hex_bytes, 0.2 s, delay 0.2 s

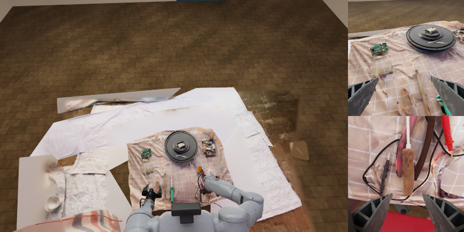R 257 1508 139, 5 98 -17, 95 0 32, 47. L -164 1382 172, 9 62 78, 99 0 -11, 83. Camera 1578, -1 87 49, 100 1 0

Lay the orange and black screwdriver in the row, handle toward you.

80B8028DE8008008006D9800800800800800800000
